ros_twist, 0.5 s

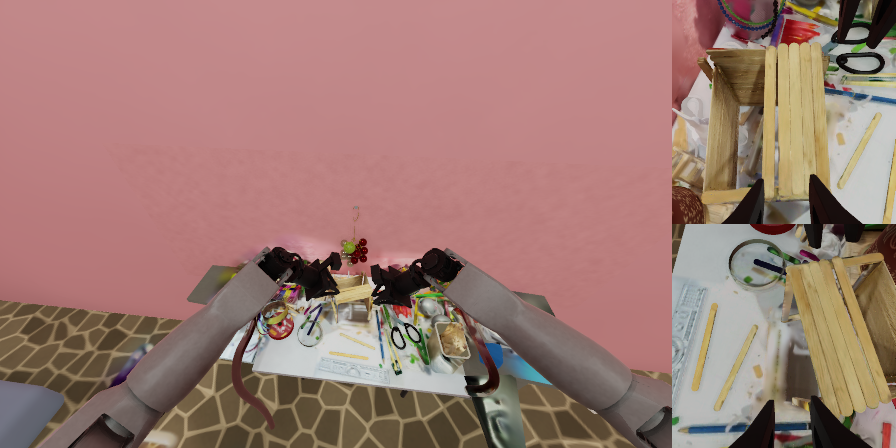R 537 -55 153, 6 64 -77, 100 -1 8, 20. L 567 65 156, 14 -69 -71, -98 -19 -1, 25. Base. Camera 157 58 755, 76 0 -65, 1 -100 0

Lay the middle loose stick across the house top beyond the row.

right_twist: {linear: {x: -0.100, y: -0.002, z: -0.047}, angular: {x: -0.01, y: 0.18, z: -0.31}}
right_gripper: {position: 0.020}
left_twist: {linear: {x: -0.052, y: 0.003, z: 0.016}, angular: {x: 0.00, y: 0.01, z: -0.01}}
left_gripper: {position: 0.026}
cmd_vel: {linear: {x: 0.000, y: 0.000}, angular: {z: 0.000}}
